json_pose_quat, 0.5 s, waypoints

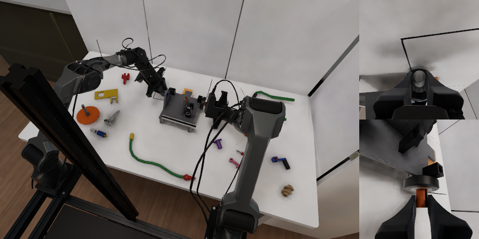R 464 -149 38, 60 64 -49, 66 -4 75, 20. L 482 72 38, 6 -48 -88, 99 -6 10, 20. Camera -159 -195 799, 55 16 -82, 29 -96 0
{"right": {"position": [0.464, -0.149, 0.038], "rotation": [0.056, 0.517, 0.690, 0.503], "gripper": 0.020}, "left": {"position": [0.482, 0.072, 0.038], "rotation": [0.203, 0.713, 0.655, -0.146], "gripper": 0.020}}

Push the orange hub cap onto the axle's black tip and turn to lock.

{"right": {"position": [0.459, -0.133, 0.041], "rotation": [0.050, 0.507, 0.694, 0.509], "gripper": 0.016}, "left": {"position": [0.472, 0.053, 0.043], "rotation": [0.199, 0.722, 0.644, -0.155], "gripper": 0.015}}
